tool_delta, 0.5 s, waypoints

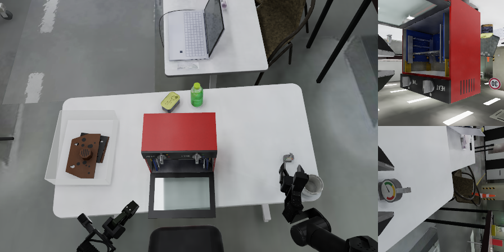R 404 1249 431, 20 34 92, 98 1 -22, 55. L -230 1137 244, 64 0 77, 0 -100 0, 19. Camera 1329, -2 89 45, 100 2 0

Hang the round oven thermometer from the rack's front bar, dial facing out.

R473499570506500496501 L500500500500500500501
